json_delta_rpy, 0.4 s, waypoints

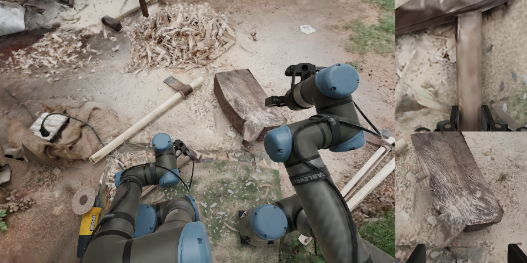R 376 -285 429, 47 0 -88, 0 -100 0, 88. L 265 153 52, 2 -3 -100, -77 -64 1, 28. Camera -82 12 1035, 50 2 -87, 1 -100 -2

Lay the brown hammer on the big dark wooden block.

{"left": {"position": {"x": 27.3, "y": -10.1, "z": 80.7}, "rotation": {"roll": 0.0, "pitch": -0.2, "yaw": 1.4}, "grip": 0.00}}
